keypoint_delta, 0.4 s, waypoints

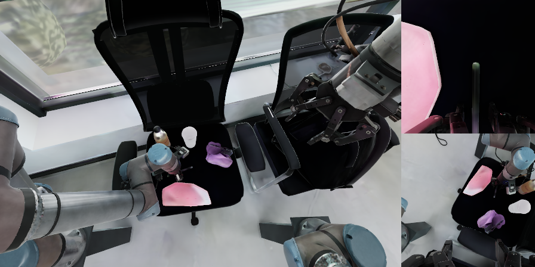R 225 307 176, -17 98 -2, -58 -8 81, 61. L -108 843 220, 13 99 5, -37 0 93, 36. Camera 950, 0 88 47, 100 0 0

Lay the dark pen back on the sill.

R500500500497500504501501495 L500497500513500466486500532
